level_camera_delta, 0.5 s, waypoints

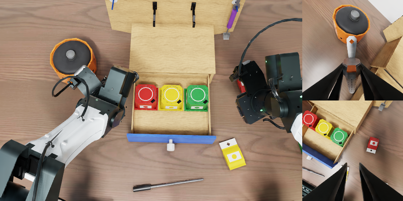R 220 762 281, -22 91 36, 88 2 48, 27. L -156 824 337, -31 76 58, 71 -22 67, 36. Camera 915, -2 94 35, 100 2 0

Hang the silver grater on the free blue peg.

R500500500500500500499 L527441591556553541464
